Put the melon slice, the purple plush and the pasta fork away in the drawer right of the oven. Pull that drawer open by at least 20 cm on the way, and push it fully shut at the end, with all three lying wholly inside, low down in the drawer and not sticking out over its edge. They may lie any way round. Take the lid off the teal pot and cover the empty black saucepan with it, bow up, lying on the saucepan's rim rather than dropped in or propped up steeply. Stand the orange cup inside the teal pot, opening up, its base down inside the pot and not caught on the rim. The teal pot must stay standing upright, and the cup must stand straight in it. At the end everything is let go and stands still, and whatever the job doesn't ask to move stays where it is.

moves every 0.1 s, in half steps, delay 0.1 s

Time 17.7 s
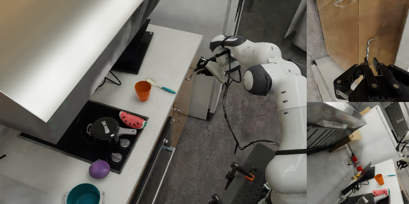C549 R561787551440574531431433527021e606681429

R501504498
hold
hold
hold
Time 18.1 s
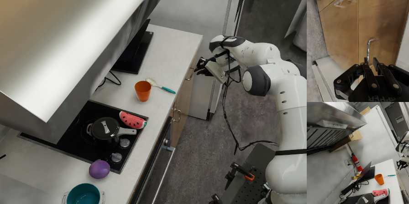C549 R561788551440574531431433527021e606682429

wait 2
R490512504
R480526511
R474534515
R473538517
R474538520
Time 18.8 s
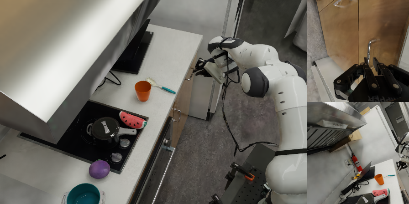C549 R559791551440574530431433527021e605685430

R478532521
R486522518
R492512514
R497504512
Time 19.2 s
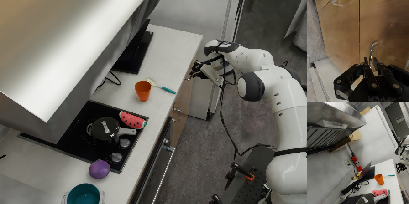C549 R556795552440574529431433527021e603691431

R502500510
R503498508501500498479
R502500505501500498479
R500502504500500500482
